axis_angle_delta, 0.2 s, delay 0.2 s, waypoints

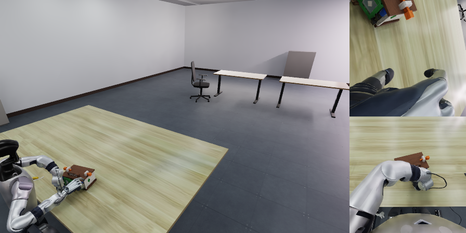R 243 -251 215, 73 29 -62, 68 -20 70, 42, tips -2 69 136, 0 124 134, -12 81 87, -26 81 86, -39 85 77. L 240 -1 45, 61 64 -47, -32 -34 -88, 0, tips 6 88 128, 3 104 129, 12 82 88, 27 82 88, 40 85 79. Camera -206 -1270 1109, 76 50 -41, 55 -84 0

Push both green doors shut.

right position: 0.1 0.1 -0.1; rotation: -0.16 -0.99 -0.03 0.2; gripper: 4.4; thumb: 0.0 0.1 0.0; index: 0.0 -0.1 0.0; middle: 0.0 0.0 0.0; ring: 0.0 0.0 0.0
left position: 1.5 -0.5 0.4; rotation: -0.08 -0.09 0.99 5.1; thumb: 0.0 0.0 0.0; index: 0.0 0.0 0.0; middle: 0.0 0.0 0.0; ring: 0.0 0.0 0.0; little: 0.0 0.0 0.0
